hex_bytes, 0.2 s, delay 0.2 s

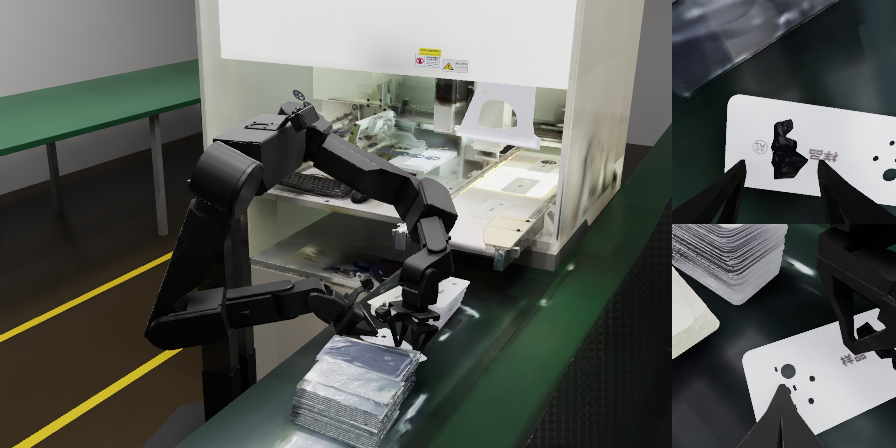R 83 838 1587, 79 61 12, 15 0 -99, 0. L 156 836 1513, -14 98 -12, -61 1 79, 56. Base. Camera 852, 0 34 94, 100 0 0

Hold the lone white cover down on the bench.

8047FA7F680280F7FAFFF804805804800801801721800800800
